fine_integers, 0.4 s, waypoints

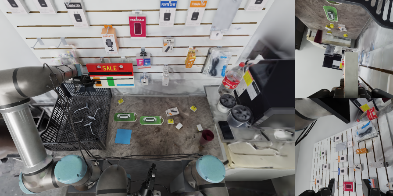R 42 -68 182, 74 -32 60, 64 3 -77, 52. L 575 302 316, -2 -99 -15, 98 0 -19, 17. Camera -128 -32 1162, 55 0 -83, 0 -100 0
4192,-6790,18151,-4456,9442,-15607,5217,57478,30164,31610,12318,14552,-12810,1729

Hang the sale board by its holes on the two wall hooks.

4209,-6787,18157,-4456,9445,-15603,5237,58537,30065,31260,12631,14109,-12281,13
